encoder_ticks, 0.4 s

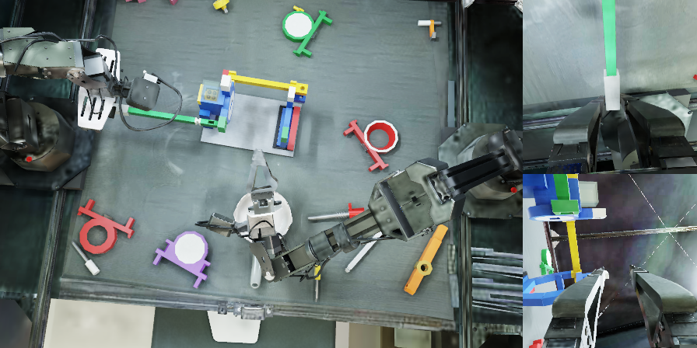R joints 28 49 -8 -92 111 36, -33 10 161, 93 24 27, -27 0 96, 28. L joints 16 -30 51 1 69 21, 59 308 119, 1 1 -100, -100 9 -1, 16. Camera -272 -11 1031, 23 1 -97, 7 -100 0
2367,2611,1955,998,3311,2459,28,2234,1702,2627,2062,2831,2287,16

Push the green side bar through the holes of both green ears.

2367,2611,1955,998,3310,2459,28,2219,1735,2601,2065,2818,2275,0
